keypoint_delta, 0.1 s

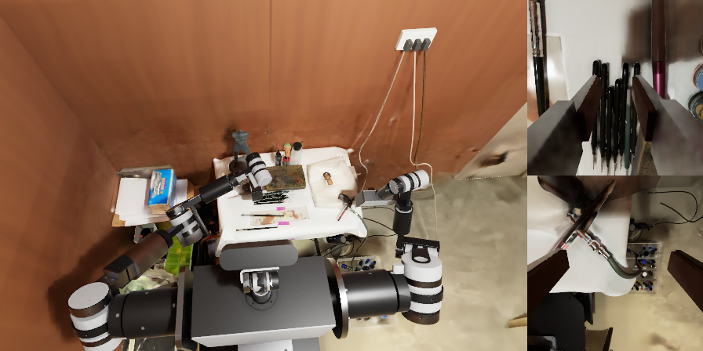R 422 1198 608, -5 97 25, 100 4 7, 74. L -50 1232 680, -1 100 3, -17 -4 99, 24. Camera 1285, -1 84 54, 100 1 0

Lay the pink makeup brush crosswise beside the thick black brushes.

L487501530493498507502500500
